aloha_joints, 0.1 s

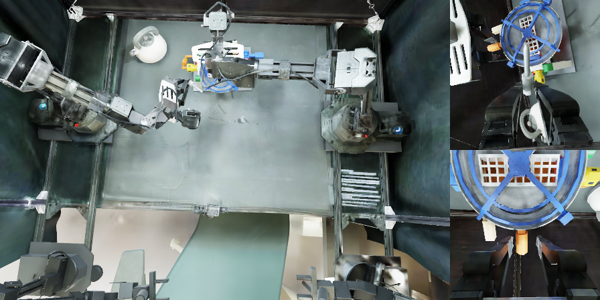R joints -7 23 -12 -47 74 93, 204 10 187, 72 5 -69, -6 100 1, 32. L joints -19 -2 38 72 65 -37, 78 103 179, 76 -46 -47, -47 11 -88, 14. Camera -291 -28 1016, 18 0 -98, 4 -100 0
[-0.336, -0.038, 0.664, 1.256, 1.138, -0.642, 0.22, -0.125, 0.408, -0.209, -0.816, 1.290, 1.618, 0.50]

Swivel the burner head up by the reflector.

[-0.336, -0.038, 0.664, 1.256, 1.138, -0.642, 0.00, -0.134, 0.417, -0.194, -0.819, 1.282, 1.619, 0.49]
